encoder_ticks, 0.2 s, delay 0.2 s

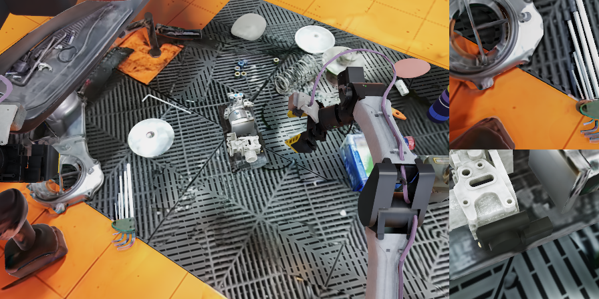R joints 2 144 132 -67 -50 -78, 517 -168 106, 10 77 -63, 99 -11 3, 85. L joints 14 79 99 -85 6 11, 275 361 306, 44 -1 -90, 3 -100 2, 94. Camera -2 -22 854, 51 3 -86, 6 -100 0
2067,3687,3553,1284,1475,1163,85,2205,2942,3178,1080,2122,2170,94

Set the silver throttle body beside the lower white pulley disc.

2083,3757,3646,1210,1443,1125,85,2205,2942,3178,1080,2122,2170,94
